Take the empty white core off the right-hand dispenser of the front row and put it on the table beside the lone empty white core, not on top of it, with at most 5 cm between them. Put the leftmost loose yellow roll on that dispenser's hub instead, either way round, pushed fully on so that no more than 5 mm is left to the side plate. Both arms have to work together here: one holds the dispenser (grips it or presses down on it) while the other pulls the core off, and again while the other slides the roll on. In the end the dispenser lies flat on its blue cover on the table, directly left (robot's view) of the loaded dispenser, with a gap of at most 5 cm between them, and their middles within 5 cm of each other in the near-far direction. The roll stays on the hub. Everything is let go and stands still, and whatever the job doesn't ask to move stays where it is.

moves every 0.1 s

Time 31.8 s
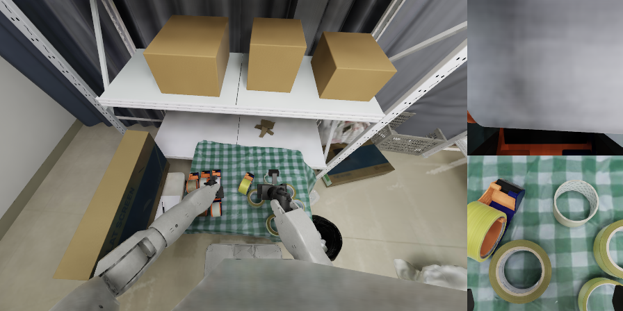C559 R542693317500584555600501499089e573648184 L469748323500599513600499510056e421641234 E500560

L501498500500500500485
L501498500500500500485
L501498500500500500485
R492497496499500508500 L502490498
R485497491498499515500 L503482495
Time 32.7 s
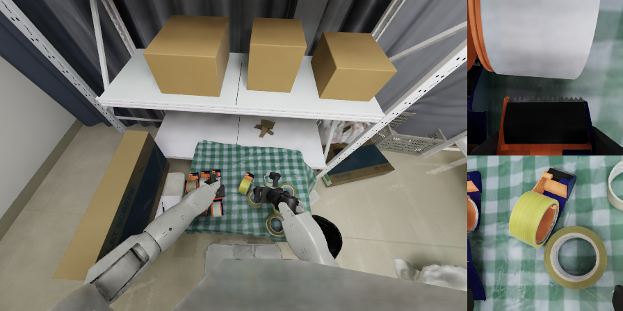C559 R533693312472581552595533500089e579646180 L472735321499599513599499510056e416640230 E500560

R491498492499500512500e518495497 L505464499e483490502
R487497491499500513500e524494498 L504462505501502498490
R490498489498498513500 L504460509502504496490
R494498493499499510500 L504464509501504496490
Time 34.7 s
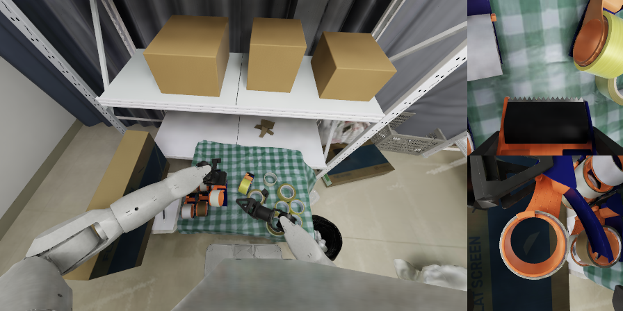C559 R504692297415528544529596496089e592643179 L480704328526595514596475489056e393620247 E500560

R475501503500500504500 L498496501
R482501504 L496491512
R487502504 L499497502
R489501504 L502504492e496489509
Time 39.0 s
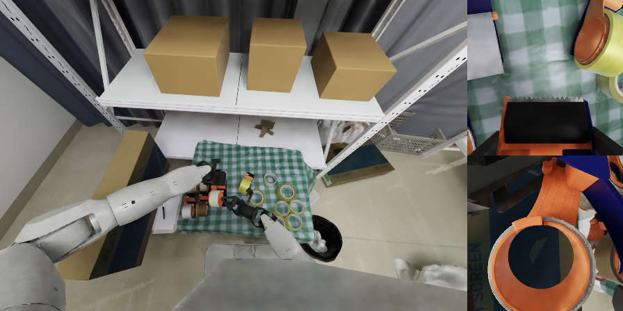C559 R485695301414524546525597496089e579647184 L480704328526596513596475489056e389613253 E500560

R494500503
R493500503
R495498503
R499498503
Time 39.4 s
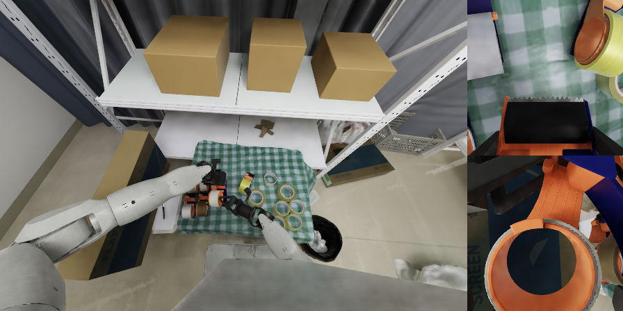C559 R483696302415524546525597495089e577648185 L480704328526596513596475489056e389613253 E500560

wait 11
R500498500
R500498500
R500498500
hold
R500498500
hold
R499498500
R500498500
hold
R500498500
R499498500
R500498500
hold
R497498501
R494498503
R495498503
R493498503
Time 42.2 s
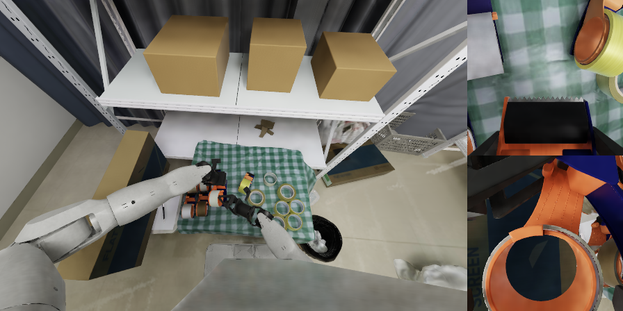C559 R482696303415524546525597495089e576648186 L480704328526596513596475489056e389613253 E500560

R493499503
R494499502
R493498503
R493499503
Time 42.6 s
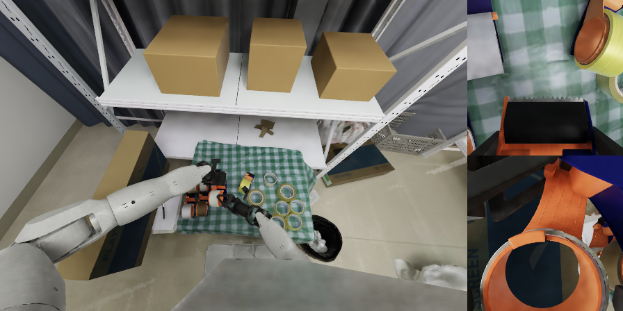C559 R480697304415524546525597495089e574649187 L480704328526596513596475489056e389613253 E500560

R493499502
R493499502
R493499503
R494499502
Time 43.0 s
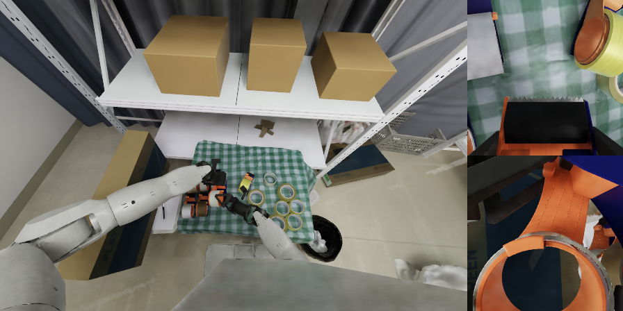C559 R478697305415524546525597495089e573649189 L480704328526596513596475489056e389613253 E500560

R494499503
R495499502e502499505 Le501499501
R494499502
R496498501
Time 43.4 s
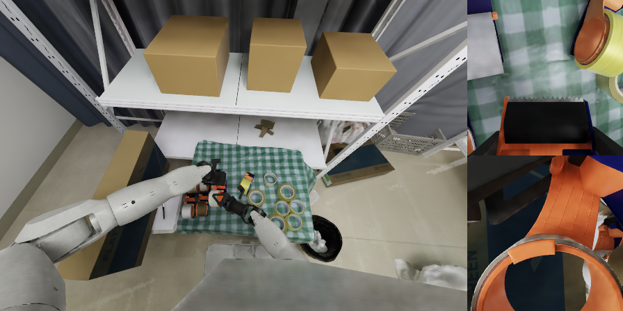C559 R475697305414524546525597496089e572649190 L480704328526596513596475489056e389613253 E500560

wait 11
R500498501
hold
R500498500
R500498500
R500498500
hold
R500498500
R500498500
hold
R500498500
R500498500
R500498500
hold
R500498500
R500498500500500500494
R500498500500500500494
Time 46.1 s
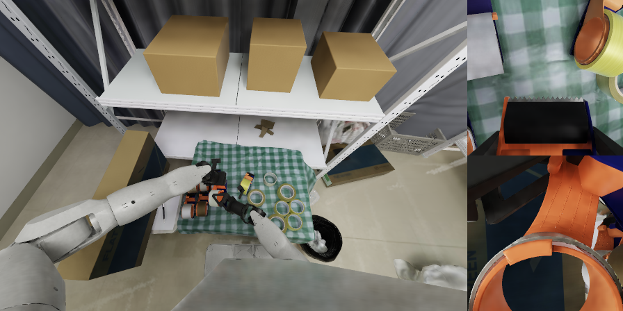C559 R475697305414524546525597496087e572649191 L480704328526596513596475489056e389613253 E500560

R500498500500500500489
R500498500500500500489
R500498500500500500491
R500498500500500500494
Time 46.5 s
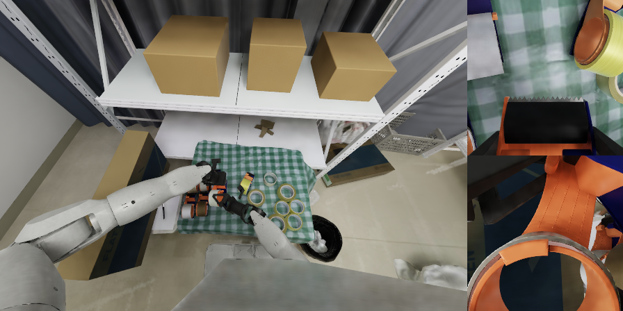C559 R475698305415525546526597495081e572649190 L480704328526596513596475489056e389613253 E500560

R500498500500500500494
R509495498500500500504
R519493497
R527491498
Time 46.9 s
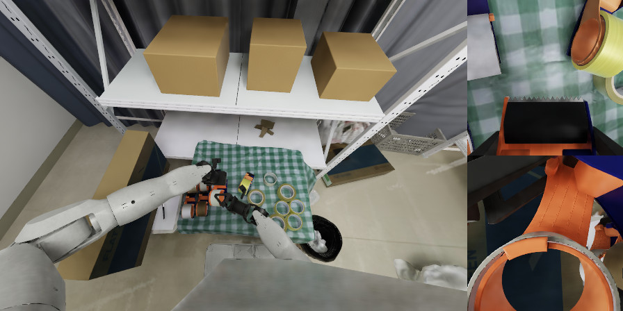C559 R477697305415525546526597495081e574649190 L481703328527595514596474489056e389613253 E500560

R528492497
R526491496
R525491496
R531492496
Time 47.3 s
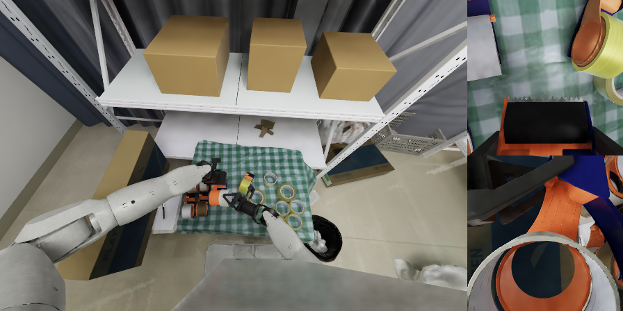C559 R487694304415525546525597495081e581648187 L480703328527595514596474489056e389613253 E500560

R536492497500500499500
R528494497
R526501503499499494500
R528505510499499490500
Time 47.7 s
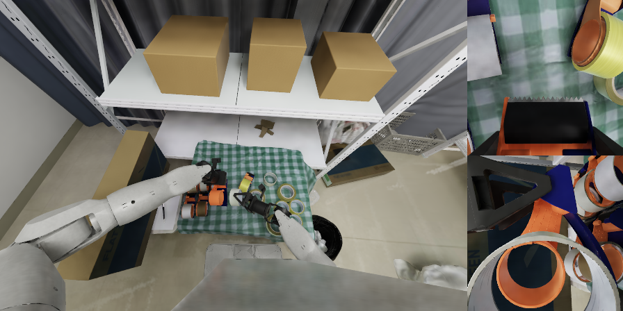C559 R501693305416529546530595494081e589646185 L480703328527595514596474489056e390613253 E500560

R528503513500499489500
R531503518500499488500
R533506522500498487500
R531507523500498487500
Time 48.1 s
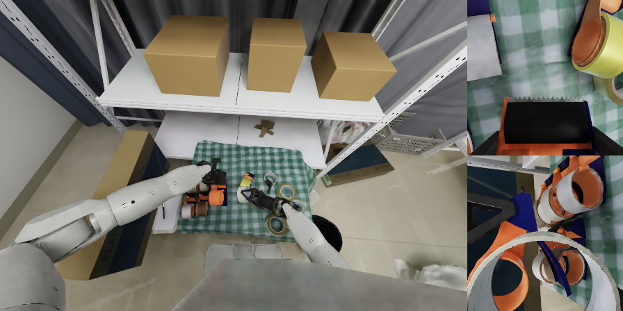C559 R511696309420542544544590493081e594646188 L480703328527595514596474489056e390613253 E500560

R519503515501499492500
R520505514500499491500e519495517
R525508515499499488500e523494521
R533512520499498485500
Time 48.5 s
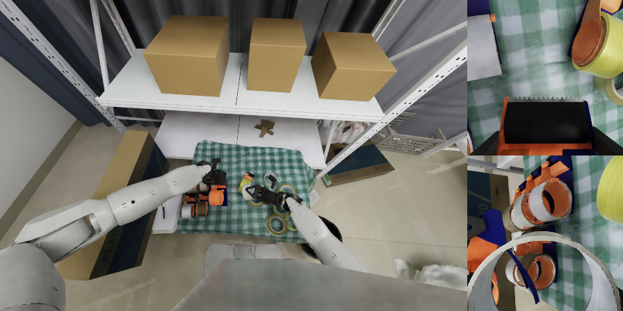C559 R518700314426553541555583494081e600645194 L480703328527595514596474489056e390613253 E500560

R525503520501499491500
R523503518501499491500
R525507517500499488500
R529511518499498486500e521492524
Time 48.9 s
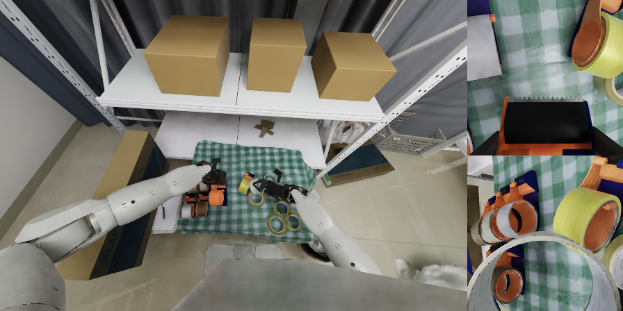C559 R530703322435564541569572494081e605644202 L480703328527595514596474489056e390613253 E500560

R520505514500499491500e521491521
R526502519501499491500
R531506521500500488500
R532510520499499486500
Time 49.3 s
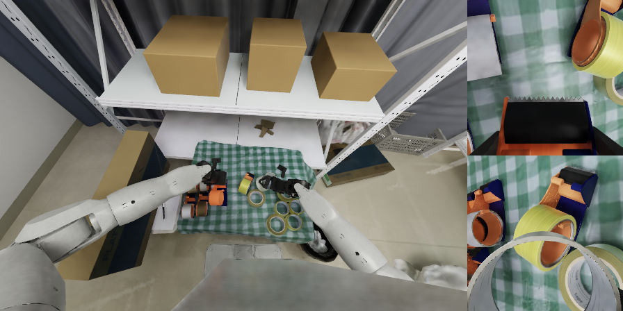C559 R540707329445574540579561495081e611642209 L480703328527595514596474489056e390613253 E500560

R519503516500499491500e515491520
R520503515500499491500e517489522
R528506518500499488500
R537509523500499485500
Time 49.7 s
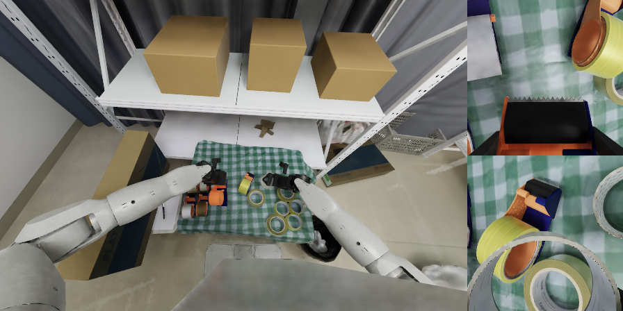C559 R548711334455581538587550496081e615639217 L480703328527595514596474489056e390613253 E500560

R523503518500499491500
R521502517500499491500e512489521
R524507516499499489500e513488524
R533511519499499486500
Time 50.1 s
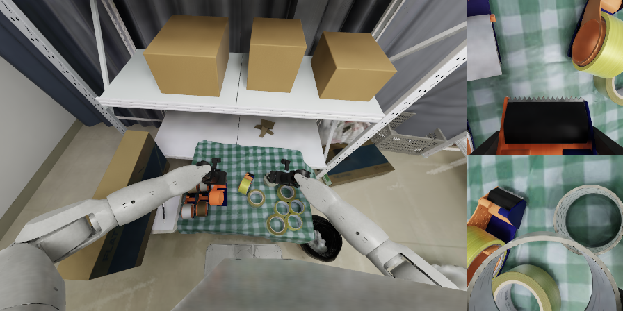C559 R556715339466587535593537497081e618637225 L480703328527595514596474489056e390613253 E500560

R528501521501500490500
R525500520501499490500
R525505518499499489500e507489523
R531511519499499486500e506487527
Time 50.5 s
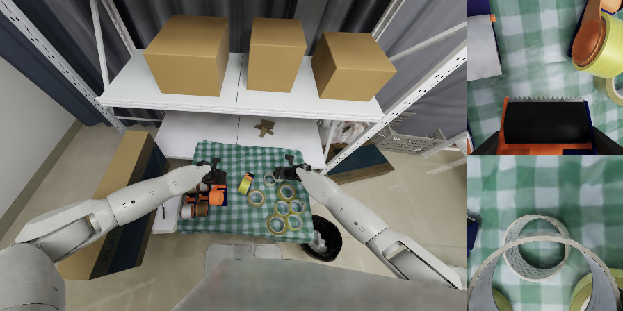C559 R566717345478591535597525498081e619635231 L480703328527595514596474489056e390613253 E500560

R522502516500499492500
R527500522501500491500
R529507520500500488500
R527511518500499488500
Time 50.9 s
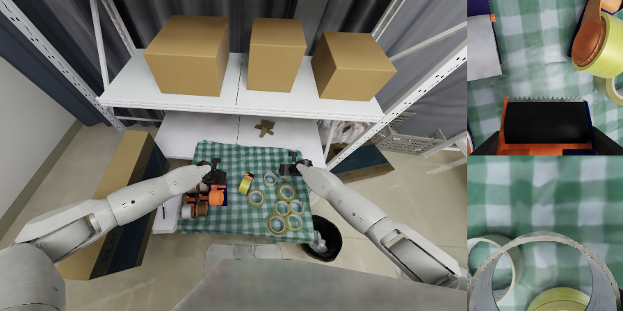C559 R579721353493593535600508498081e620632239 L480703328527595514596474489056e390613253 E500560

R515517514500499492500e496493522
R511525511500499494500e492495522
R508528509500500496500
R505524508
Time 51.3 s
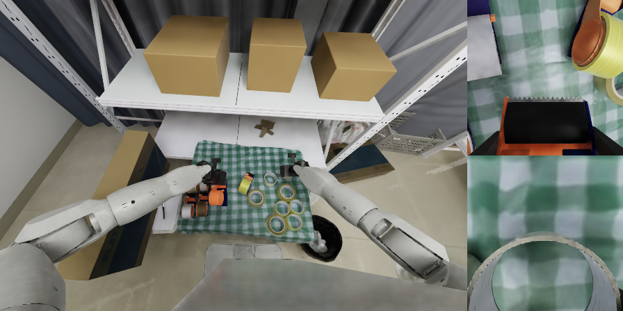C559 R583732356500594534600500499081e617632246 L480703328527595514596474489056e390613253 E500560

R499522503
R496513501
R496510501
R498509502
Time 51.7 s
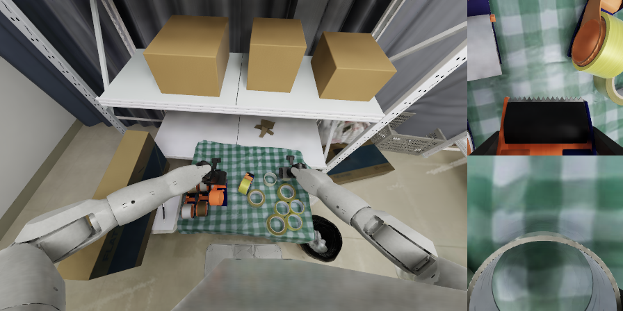C559 R583738356500594534600501499081e613633248 L480703328527595514596474489056e390613253 E500560

R500509503
R498508501
R497507501
R498506501
